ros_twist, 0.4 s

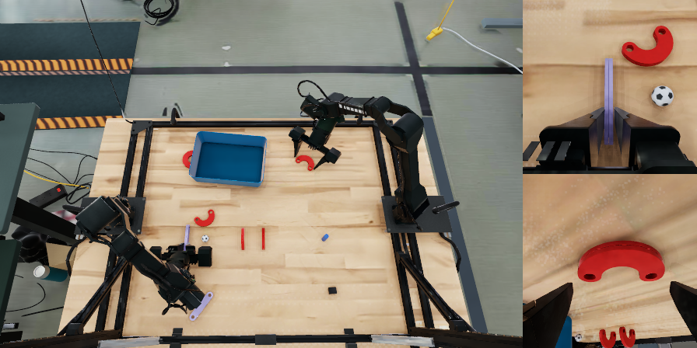R 203 -153 27, -46 35 -82, -60 -80 -1, 79. L -90 250 15, 64 -1 -77, -1 -100 0, 9. Camera -289 18 1036, 40 -1 -92, -1 -100 1

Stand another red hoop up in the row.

right_twist: {linear: {x: -0.002, y: 0.000, z: -0.026}, angular: {x: 0.00, y: 0.00, z: 0.00}}
right_gripper: {position: 0.079}
left_twist: {linear: {x: 0.000, y: 0.001, z: 0.000}, angular: {x: 0.00, y: 0.00, z: 0.00}}
left_gripper: {position: 0.000}
